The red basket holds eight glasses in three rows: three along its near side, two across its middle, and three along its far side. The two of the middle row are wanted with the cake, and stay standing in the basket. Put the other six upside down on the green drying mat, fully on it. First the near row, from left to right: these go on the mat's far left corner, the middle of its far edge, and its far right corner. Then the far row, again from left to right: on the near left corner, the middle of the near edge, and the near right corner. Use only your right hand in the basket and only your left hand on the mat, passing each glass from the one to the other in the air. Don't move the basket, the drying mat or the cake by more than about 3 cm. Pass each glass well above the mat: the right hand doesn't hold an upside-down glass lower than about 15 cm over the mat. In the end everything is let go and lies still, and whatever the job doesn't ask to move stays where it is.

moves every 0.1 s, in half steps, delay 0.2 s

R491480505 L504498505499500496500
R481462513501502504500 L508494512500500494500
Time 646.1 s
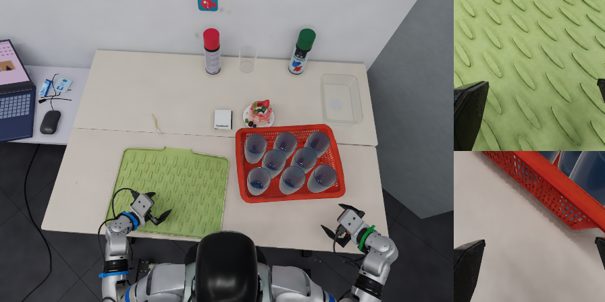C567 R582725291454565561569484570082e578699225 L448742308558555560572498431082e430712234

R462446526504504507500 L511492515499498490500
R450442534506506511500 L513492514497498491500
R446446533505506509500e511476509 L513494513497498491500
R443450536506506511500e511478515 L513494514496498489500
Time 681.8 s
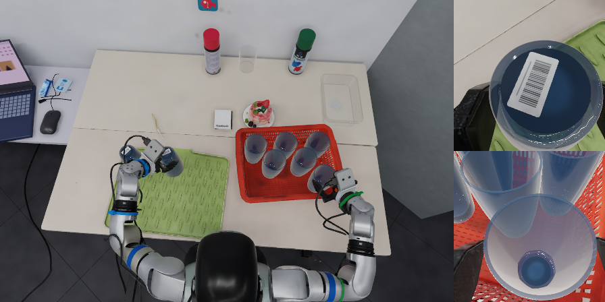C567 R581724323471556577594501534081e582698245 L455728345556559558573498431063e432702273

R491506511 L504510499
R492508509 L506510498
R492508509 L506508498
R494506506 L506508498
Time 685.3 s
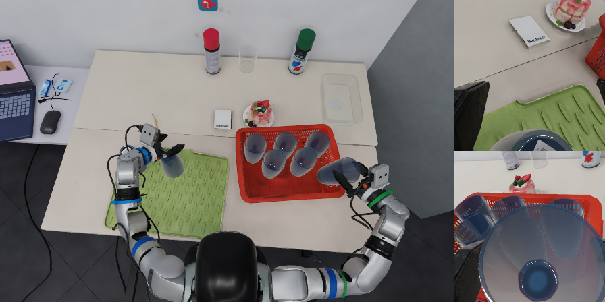C567 R588697323453528584588526540076e584690249 L461715354563544564577468445081e437698281

R497484516498504549490 L537470517488488460500
R469490532495502548490 L539468510488490460500
R452498544490500546490 L538466506489492461500
R455498534492498532490 L530474502493498473500
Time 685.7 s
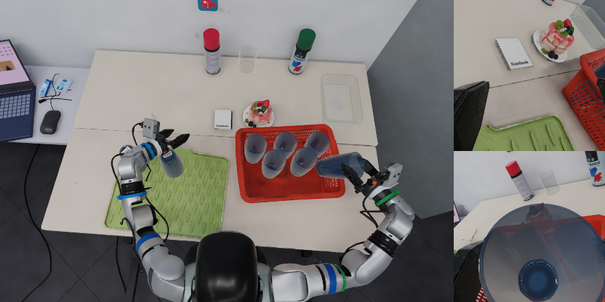C567 R589691325451512586579547539076e583690253 L466710359566533567572447455081e442698285

R450494534493496523490 L530478500496500476500
R443496536493496523490 L528478501496498476500
R427488546494492527490 L534478499495498474500
R449490530496494518490 L524482496496500482500
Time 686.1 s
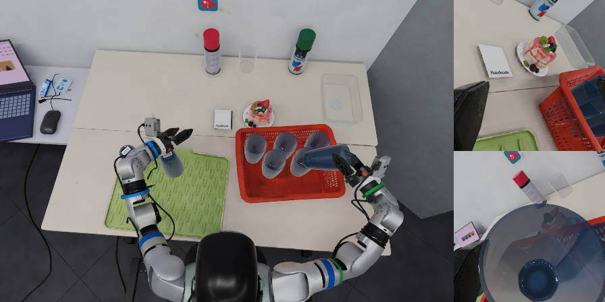C567 R581692332450507586569564535076e581693258 L470707360568525569564433462081e444699286

R451490529497494516490 L524482496496500482500
R442496535496494518490 L526482495495500480500
R424492543496492525490 L530480496495500474500
R446488527497494516490 L522484497498502482500
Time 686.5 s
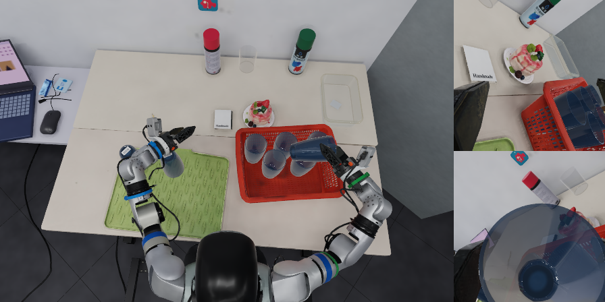C567 R572692339448504585560573534076e578697263 L473705360569520570556425466081e446701287

R445490525497494516490 L524482496498502482500
R441490531498494518490 L525484498495500480500
R422490539498492524490 L529480499495500474500
R448488526499494515490 L520482497498502482500
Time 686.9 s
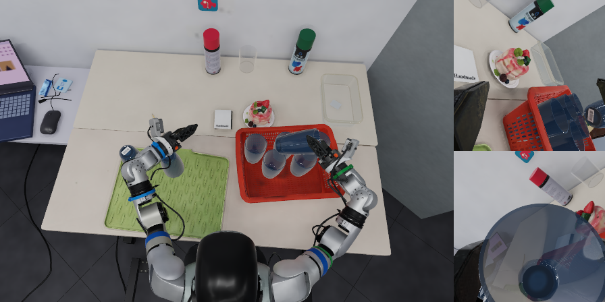C567 R562693345446502584551580531076e574700269 L476703360569514571547417470081e449703287

R450490526499498517490 L520484497499502484500
R440494529496498520490 L525484498496502482500
R421492535496496527490 L530482500496500476500
R447482524501496516490 L523482499499502484500
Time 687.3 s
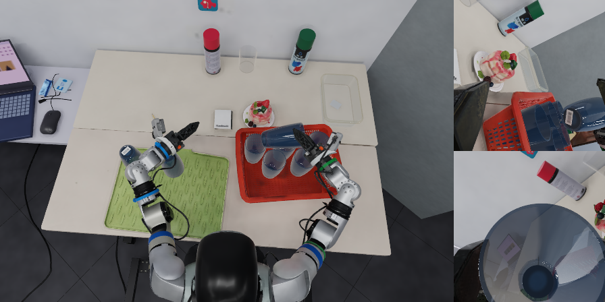C567 R552695351444500583541587528076e568704274 L478701360569508572537411474081e452704287

R443488519499498517490 L525480498500502481500
R434492523496500520490 L525484500497500480500
R412494526494496527490 L534482499496502476500
R441484518500498519490 L523484499499502484500
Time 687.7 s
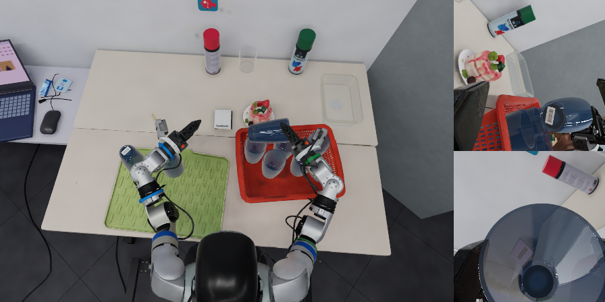C567 R542696356445497583531592524076e561707278 L481700361568502573526406478081e455706288

R439482514500500519490e448512515 L525486498499502484500
R435482514498500520490 L529484499498500482500
R429482514498500520490 L531486498498500482500
R448482514498502513490 L523486499499500485500e515510495
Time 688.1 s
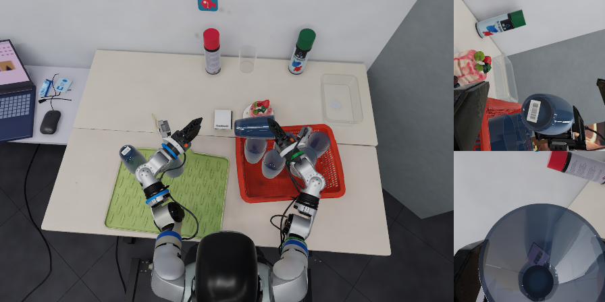C567 R532697360447494584518597518076e552711280 L483699361567496574515403482081e459708288

R462480507501500508490 L516488497501502491500
R463478502502498506490 L524490496502504493500
R460478501503498508490 L526490495502504493500
R453476499504496507490 L528492495500506494500
